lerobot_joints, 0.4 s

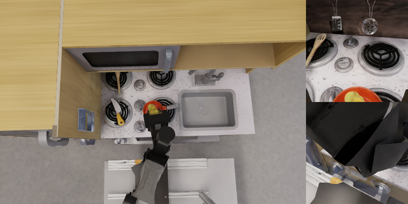R joints -26 86 25 34 -30 -13, 351 -83 67, 91 12 -39, 13 -99 -2, 38. Camera 225 -72 995, 18 -1 -98, -6 -100 0
{"j1.pos": -25.6, "j2.pos": 85.9, "j3.pos": 24.6, "j4.pos": 33.9, "j5.pos": -30.3, "j6.pos": -13.3, "grip.pos": 52}

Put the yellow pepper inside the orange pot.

{"j1.pos": -25.6, "j2.pos": 90.8, "j3.pos": 23.2, "j4.pos": 41.8, "j5.pos": -30.4, "j6.pos": -13.2, "grip.pos": 0}
